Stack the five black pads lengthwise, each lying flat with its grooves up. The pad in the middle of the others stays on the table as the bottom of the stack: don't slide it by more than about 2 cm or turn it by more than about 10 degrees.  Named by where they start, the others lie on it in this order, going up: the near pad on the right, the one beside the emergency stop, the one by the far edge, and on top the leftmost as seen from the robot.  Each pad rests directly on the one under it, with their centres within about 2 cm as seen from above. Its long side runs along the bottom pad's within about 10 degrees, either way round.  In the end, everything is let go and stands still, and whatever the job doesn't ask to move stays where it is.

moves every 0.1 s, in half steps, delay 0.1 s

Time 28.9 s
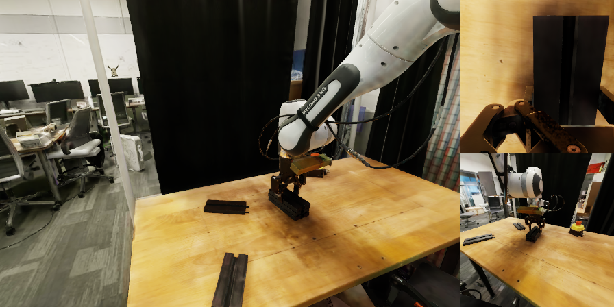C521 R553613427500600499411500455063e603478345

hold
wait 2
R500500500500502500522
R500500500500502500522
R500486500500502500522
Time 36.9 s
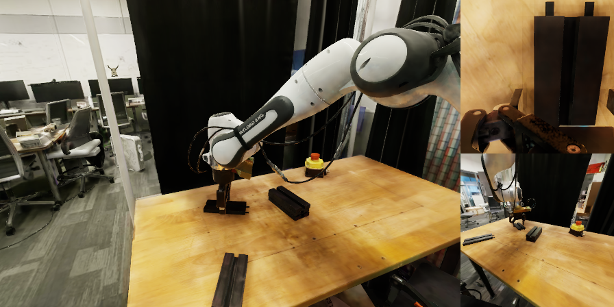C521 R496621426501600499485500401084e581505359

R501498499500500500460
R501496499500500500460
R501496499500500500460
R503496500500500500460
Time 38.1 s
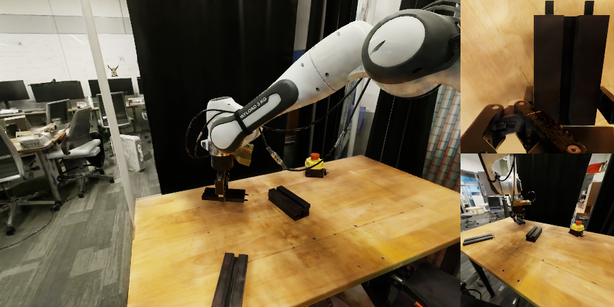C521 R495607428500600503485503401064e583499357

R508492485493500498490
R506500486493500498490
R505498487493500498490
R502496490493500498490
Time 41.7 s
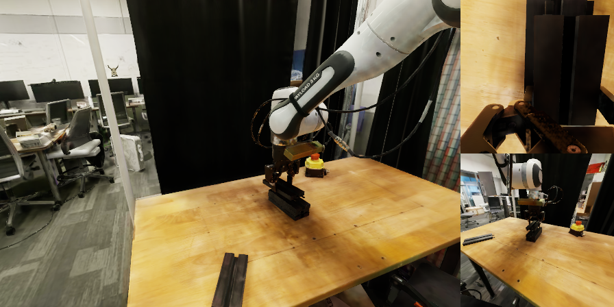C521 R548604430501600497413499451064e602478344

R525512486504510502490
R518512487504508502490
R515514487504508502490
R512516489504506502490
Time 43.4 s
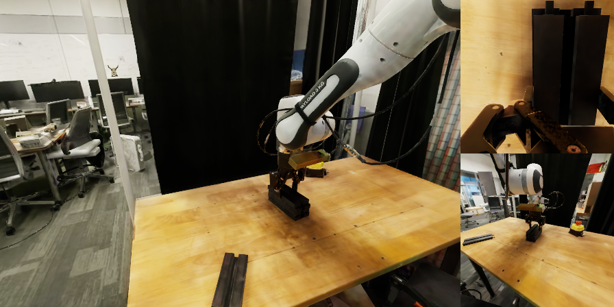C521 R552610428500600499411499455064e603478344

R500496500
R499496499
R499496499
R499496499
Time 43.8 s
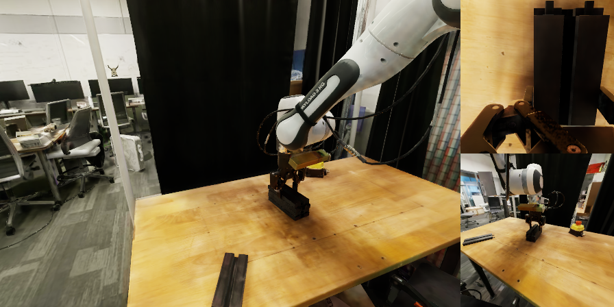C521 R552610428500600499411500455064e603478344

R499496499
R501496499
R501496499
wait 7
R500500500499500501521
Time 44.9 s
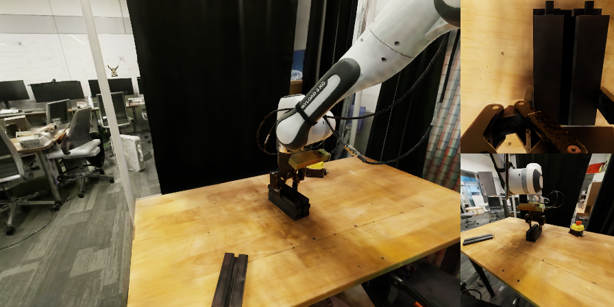C521 R552609428500600499411500455064e603478344

R500500500499500501521
R500486500499500501521
R500472500500500500514
R489456485499502501505
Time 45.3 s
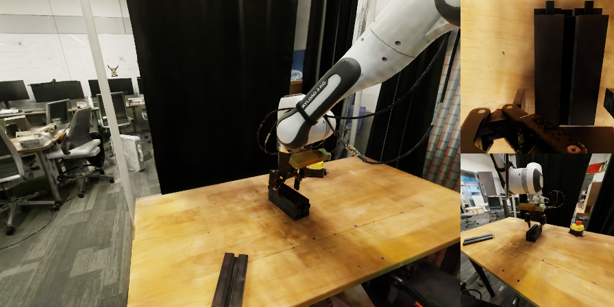C521 R552609428500600500411500455082e604477343

R482446468
R467458443497510500500
R458474424497514500500
R453494413496518501500
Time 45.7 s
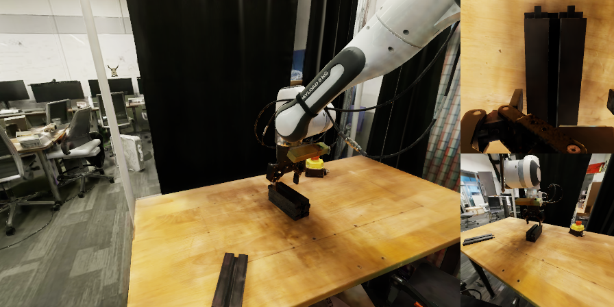C521 R549602424500600501410501457085e604474339

R449504408496520501500
R448510410497522503500
R445510415499524501500
R443510416500524503500
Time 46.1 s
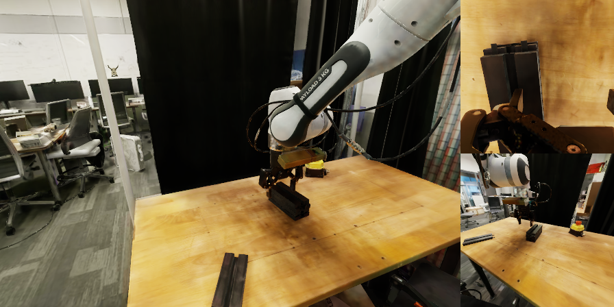C521 R542602413501600499406501465085e602472334

R443508419500524503500
R443508419501524504500
R444508421501524504500
R443508419501522504500
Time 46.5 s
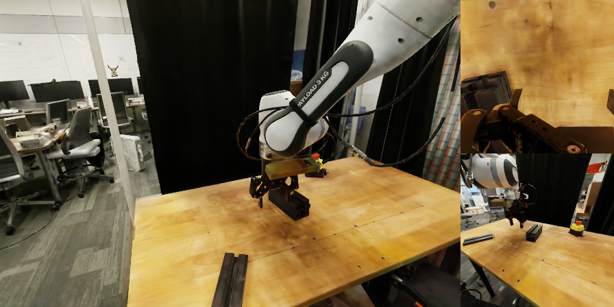C521 R535604400502600499403501475085e600471330

R443508419500522503500
R443506419500522503500
R443506419500524503500
R444508421501524504500
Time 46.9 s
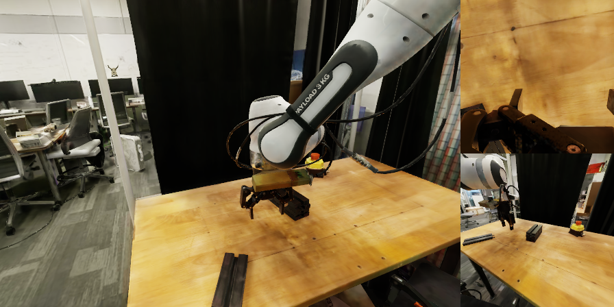C521 R527605388502600499401502486085e598470327

R443508422501524504500
R444508421501522504500
R443508422500522503500
R443508422500522503500
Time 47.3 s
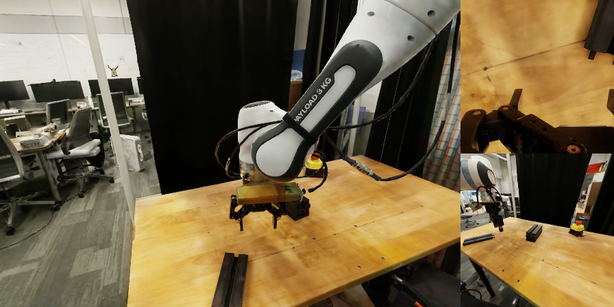C521 R519607376501600499400501497085e596469324

R443508422500522503500
R441510423500522503500
R444512426500522503500
R456510448500516503500
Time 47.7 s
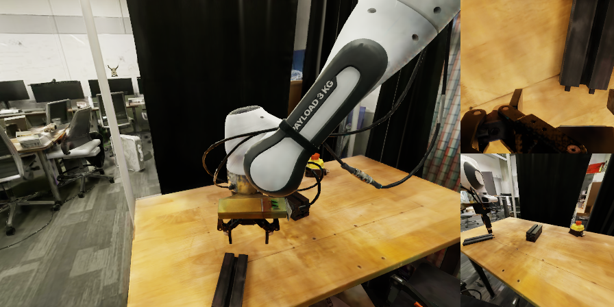C521 R512607364501600499400501507085e594469321

R460512456500514503500
R465514464500510503500
R465514467500510503500
R466516469500508503500
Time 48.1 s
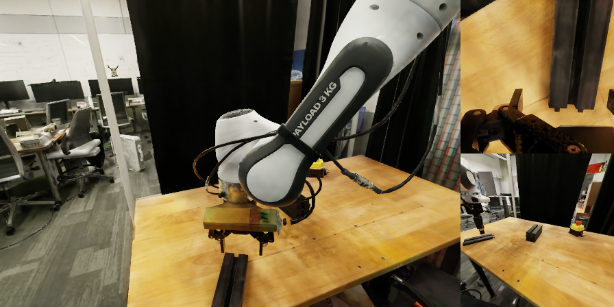C521 R507607356500600500401500515085e592469319

R467516473
R471516477
R471516480
R473516482
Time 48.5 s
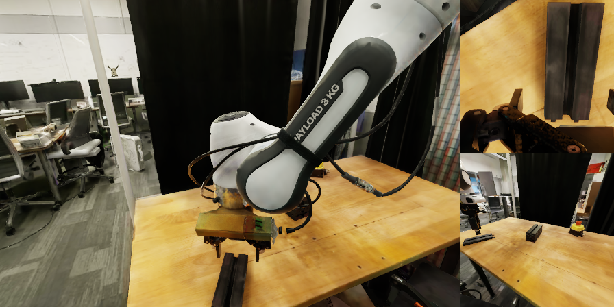C521 R506608353500600500401500517085e591470319

R470516482
R470516482
R472514487
R475514490
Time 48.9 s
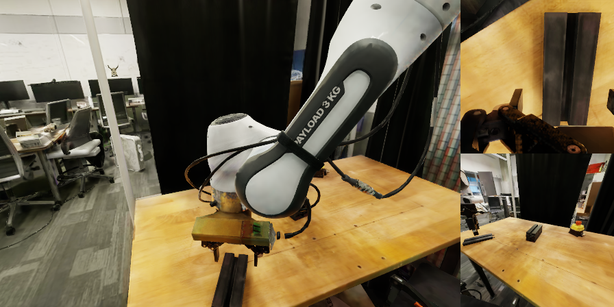C521 R504608351500600500401500517085e591470319

R478512496
R479512498
R477512499
R477512499
R480512499
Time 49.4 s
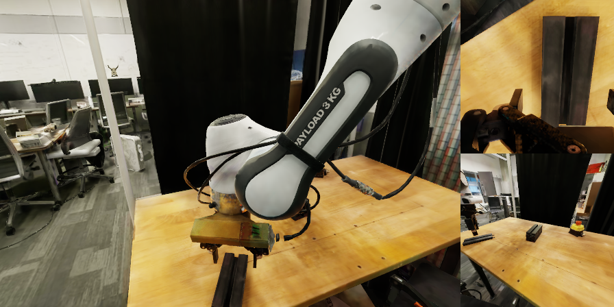C521 R504608350500600500401500517085e590470319

R484510501
R490506504
R496502504
R500498503
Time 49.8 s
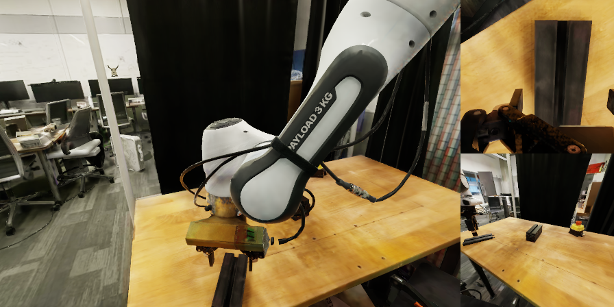C521 R501610350499600499402499517085e588471320

R501496501
R503496500
R504496499
R504496499
R504496499
R506496500
R506496500
R506496500
R506514500
R506528500
R504534499
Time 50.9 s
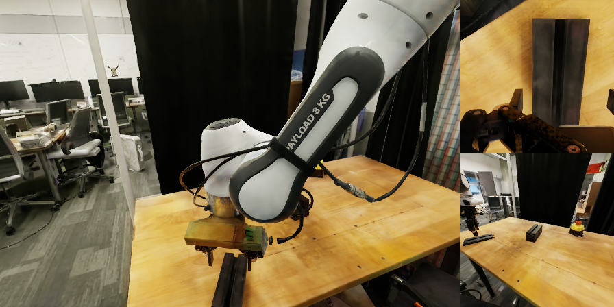C521 R501610350499600499401499517085e588471321

R502542496
R497544494
R496542496
R496538496
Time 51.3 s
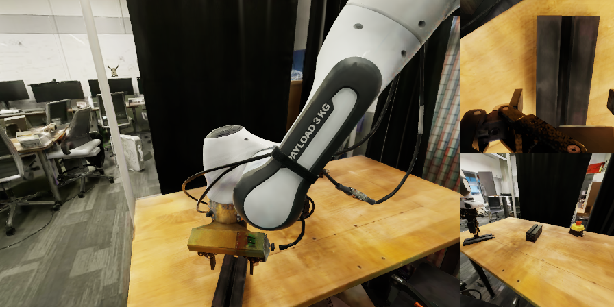C521 R502614350500600500401500517085e586472322

R494530497
R494528497
R494526497
R494528497
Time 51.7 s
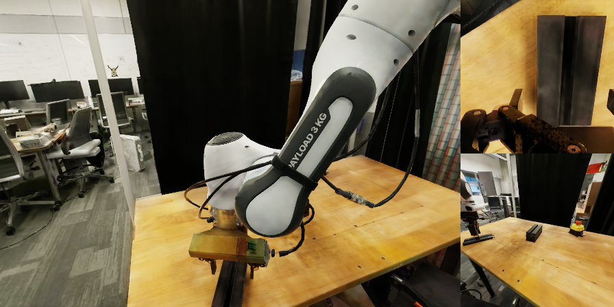C521 R502617350500600500401500517085e585474324

R494526497
R494522497
R493518498
R493514498
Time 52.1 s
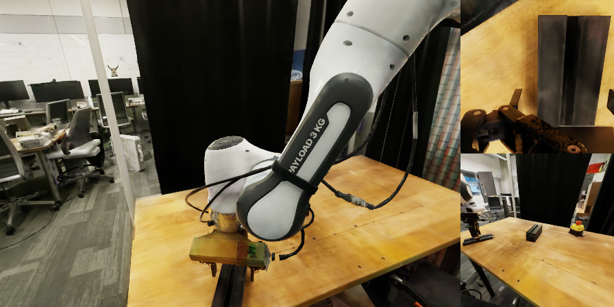C521 R502619350500600500401500517085e584475324

R493512498
R493510498
R494508500
R496504501
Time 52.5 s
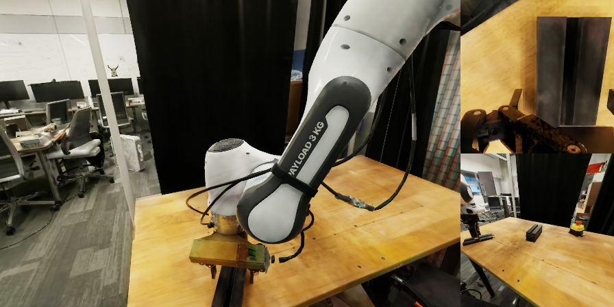C521 R502620350499600500401499517085e583475325

R496500501
hold
hold
hold
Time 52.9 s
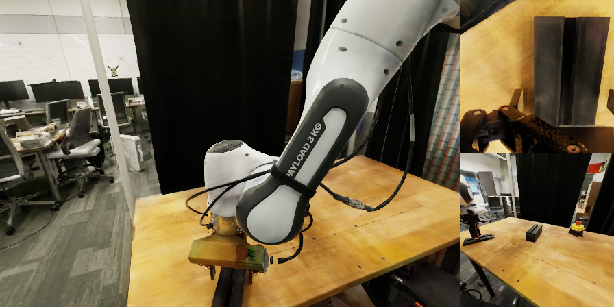C521 R501621350499600499402499517085e583476325

hold
hold
R503500500499500499460
R503498500499500499460
R503498500499500499460
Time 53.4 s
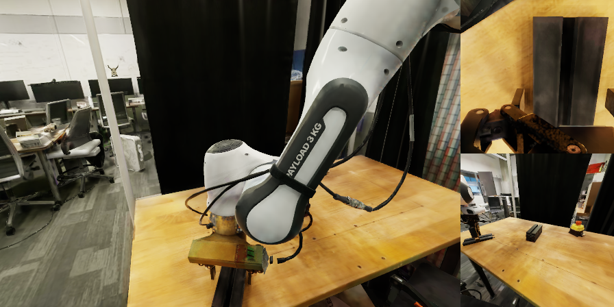C521 R501621350499600499402499517077e583476325

R503498500499500499460
R503480500499500499460
R504462499499500499460
R504426499499500499460
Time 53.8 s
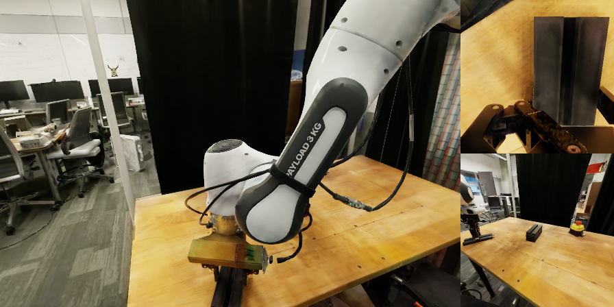C521 R501620350499600500402499517063e583475325

R504394496
R507384496
R513386496
R517420495
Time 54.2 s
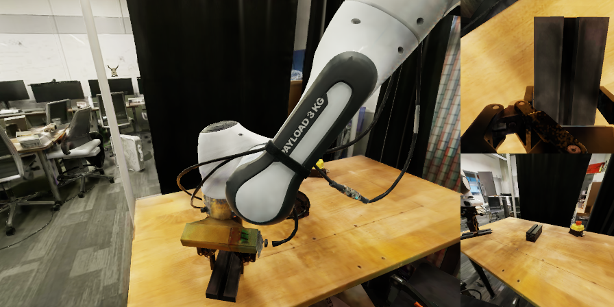C521 R499609350499600500402499519063e587472321

R520454495
R519478494
R519492494
R519494494
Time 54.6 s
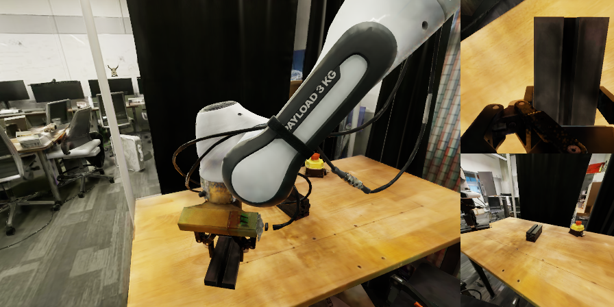C521 R499602350499600501402499519063e591469317

R517494495
R516492497
R511492498
R507492496
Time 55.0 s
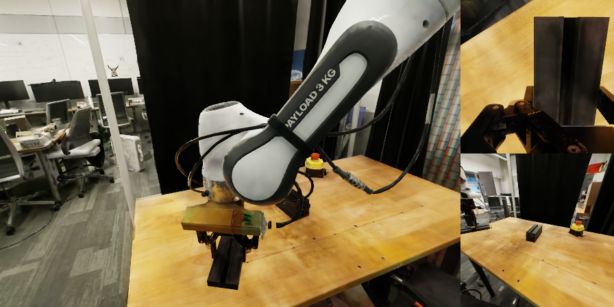C521 R501602350500600499402500518063e591469317

R503494497
hold
hold
hold
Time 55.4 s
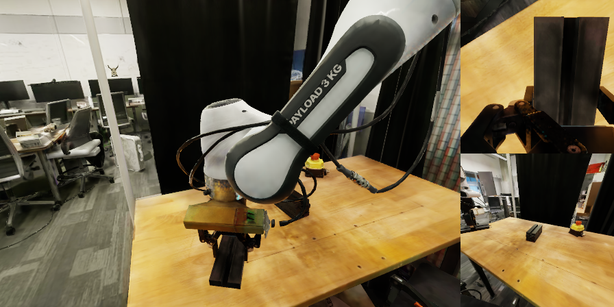C521 R502601350500600499401500517063e593468316

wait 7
R509496516
R518490532500498500490
R533484554500492500490
R545480567501488499490
R553478576503484500490
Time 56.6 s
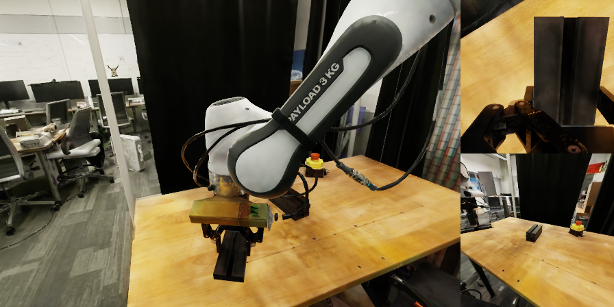C521 R504601354500600498401500516063e594468316

R556480576503480500490
R557486572501478501490
R559490571500478500490
R559494571500478500490
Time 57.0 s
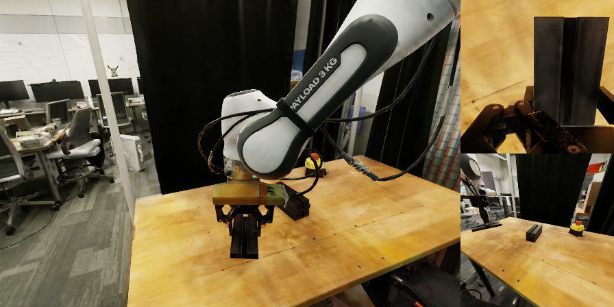C521 R512599367499600499400500507063e596467317

R557494572501478499490
R556494571501478499490
R555494572503476500490
R553494573503476500490
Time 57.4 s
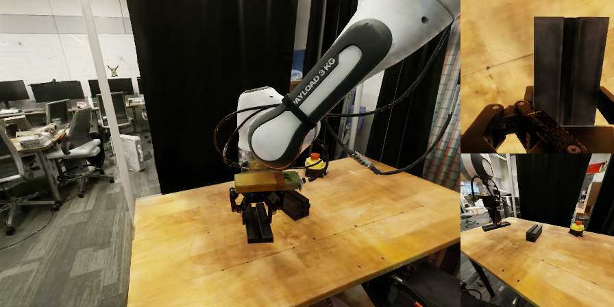C521 R520599378500600498400500496063e599467319

R550494576503476500490
R549494577501476501490
R546494580501476501490
R544496581501476501490
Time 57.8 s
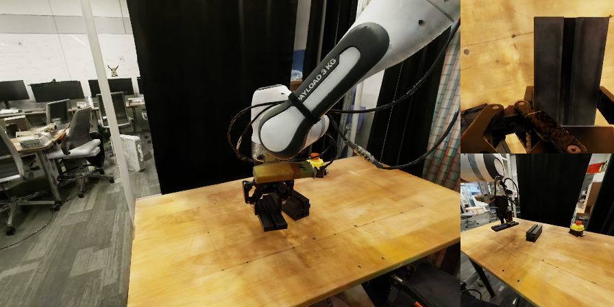C521 R529599389500600499401500485063e601467321

R543498583500478500490
R540502583500478500490
R540506585499478499490
R540508585499476499490
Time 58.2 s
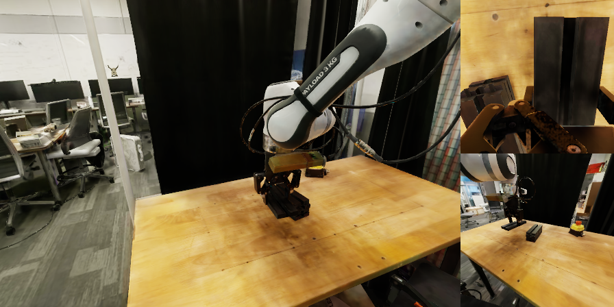C521 R537597400500600499403499474063e602468324

R540508588499476499490
R541508590500476500490
R541508590501476499490
R528508567500482497490
